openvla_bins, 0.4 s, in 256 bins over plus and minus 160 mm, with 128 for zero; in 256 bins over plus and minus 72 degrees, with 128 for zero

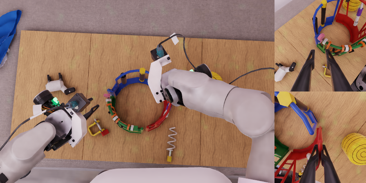R 74 -17 949, -12 -6 99, 89 -45 9, 6. L -104 30 898, 57 -40 72, 67 73 -13, 19. Camera 1058, 0 -18 -98

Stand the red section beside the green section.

127 128 130 128 128 128 0 128 128 128 128 128 128 114
